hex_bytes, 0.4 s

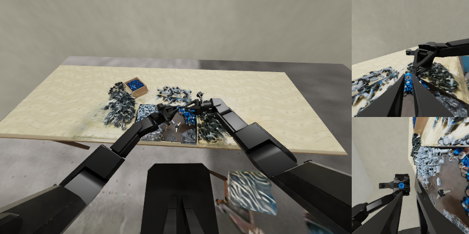R 61 474 328, -99 15 -3, 15 99 4, 29. L 2 458 314, 82 0 58, 58 0 -82, 15. Base. Camera 614, 0 87 50, 100 0 0

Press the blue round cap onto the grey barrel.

7D285886C4EF742687B2581A7595A17FE8037F8FFF800800800
